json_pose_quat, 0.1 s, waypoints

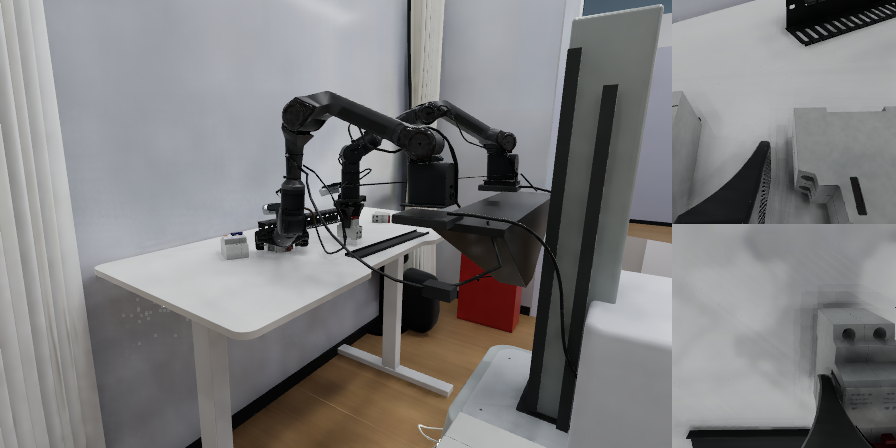R 344 54 62, -1 0 -100, -6 -100 0, 34. L 465 251 21, 72 -52 -46, -59 -81 0, 98. Camera -316 1052 314, 57 -79 -21, -81 -58 0
{"right": {"position": [0.344, 0.054, 0.062], "rotation": [0.000, 1.000, -0.029, -0.003], "gripper": 0.034}, "left": {"position": [0.465, 0.251, 0.021], "rotation": [0.159, 0.814, -0.265, 0.492], "gripper": 0.098}}

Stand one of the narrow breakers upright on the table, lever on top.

{"right": {"position": [0.346, 0.060, 0.053], "rotation": [-0.002, 1.000, -0.016, 0.001], "gripper": 0.000}, "left": {"rotation": [0.159, 0.813, -0.266, 0.493]}}
